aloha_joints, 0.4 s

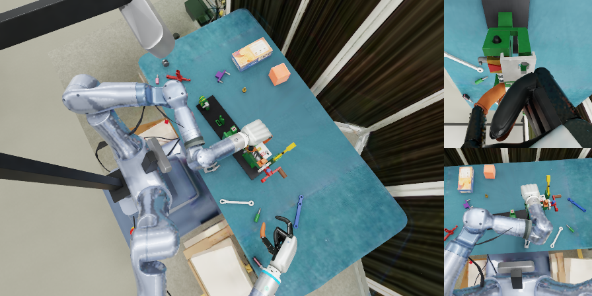R joints -28 -78 102 -91 146 50 -201, 302 -358 301, 10 100 0, 100 -10 0, 39, tips -39 91 118, -59 124 141, -43 77 79, -57 76 66, -73 78 56. L joints -110 -107 -50 -71 -28 93 73, 434 -111 199, 7 -50 -87, 99 11 2, 35, tips 14 92 122, 35 128 142, 30 83 80, 44 81 69, 59 84 56. Camera 197 -224 1051, 12 20 -97, 87 -50 0
[-1.928, -1.874, -0.878, -1.241, -0.484, 1.623, 1.272, 0.34, 0.014, 0.092, 0.122, 0.035, 0.128, 0.142, 0.030, 0.083, 0.080, 0.044, 0.081, 0.069, 0.059, 0.084, 0.056, -0.495, -1.361, 1.774, -1.595, 2.546, 0.871, -3.507, 0.39, -0.039, 0.091, 0.118, -0.059, 0.124, 0.141, -0.043, 0.077, 0.079, -0.057, 0.076, 0.066, -0.073, 0.078, 0.056]

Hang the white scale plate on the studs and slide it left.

[-1.922, -1.883, -0.872, -1.236, -0.477, 1.615, 1.269, 0.00, 0.014, 0.092, 0.122, 0.035, 0.127, 0.142, 0.030, 0.083, 0.080, 0.044, 0.081, 0.069, 0.059, 0.084, 0.056, -0.495, -1.361, 1.774, -1.595, 2.546, 0.871, -3.507, 0.42, -0.039, 0.091, 0.118, -0.059, 0.123, 0.141, -0.043, 0.077, 0.079, -0.057, 0.076, 0.066, -0.073, 0.078, 0.056]
